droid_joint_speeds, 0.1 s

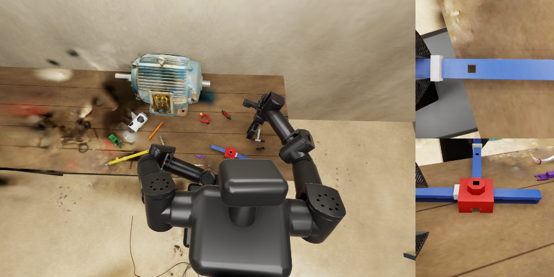R joints -56 -12 58 -39 17 36 102, 407 -138 116, -58 29 -76, 75 -19 -64, 49. L joints -45 29 -114 -116 115 -1 76, 99 19 22, 0 -1 -100, -27 -96 0, 22. Camera 50 92 1179, 29 2 -96, 8 -100 0

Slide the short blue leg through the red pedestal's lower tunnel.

[0.00, 0.00, 0.00, 0.00, 0.00, 0.00, 0.00, 0.51, -0.10, -0.05, 0.11, 0.15, 0.25, 0.18, -0.12, 0.82]
